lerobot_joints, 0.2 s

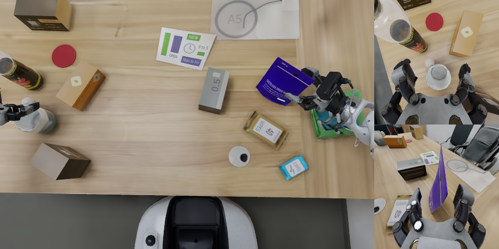R joints -32 -39 18 -48 -49 -47 -30, 568 -295 135, 58 77 -26, 80 -59 5, 83. L joints 15 -13 3 -73 8 -17 -21, 509 527 154, 64 -14 -76, -27 -96 -5, 107. Camera 314 -8 866, 17 4 -98, 1 -100 -4
{"right_j1.pos": -32.3, "right_j2.pos": -39.4, "right_j3.pos": 18.1, "right_j4.pos": -47.8, "right_j5.pos": -48.7, "right_j6.pos": -46.7, "right_j7.pos": -29.5, "right_grip.pos": 69, "left_j1.pos": 14.5, "left_j2.pos": -13.4, "left_j3.pos": 2.9, "left_j4.pos": -73.5, "left_j5.pos": 7.9, "left_j6.pos": -17.2, "left_j7.pos": -21.2, "left_grip.pos": 89}

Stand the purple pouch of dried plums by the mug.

{"right_j1.pos": -31.1, "right_j2.pos": -40.1, "right_j3.pos": 16.4, "right_j4.pos": -46.4, "right_j5.pos": -49.4, "right_j6.pos": -46.8, "right_j7.pos": -31.0, "right_grip.pos": 34, "left_j1.pos": 14.5, "left_j2.pos": -13.4, "left_j3.pos": 2.9, "left_j4.pos": -73.5, "left_j5.pos": 7.9, "left_j6.pos": -17.2, "left_j7.pos": -21.2, "left_grip.pos": 90}
